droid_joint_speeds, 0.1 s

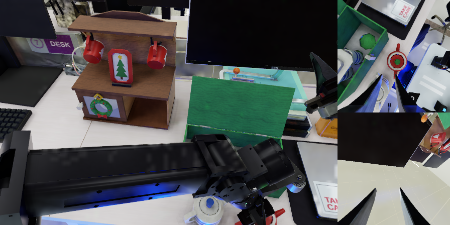R joints -3 62 47 29 -28 163, 370 -241 387, 88 42 20, -33 86 -38, 46. L joints -67 116 99 -45 -2 -4, 204 -151 115, 21 -41 -89, -88 -47 0, 30. Camera -17 -6 607, 68 8 -72, 12 -99 0

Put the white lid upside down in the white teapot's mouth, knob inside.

[0.00, 0.00, 0.00, 0.00, 0.00, 0.00, 0.46, 0.13, -0.36, -0.59, 0.27, 0.06, 0.12, 0.65]
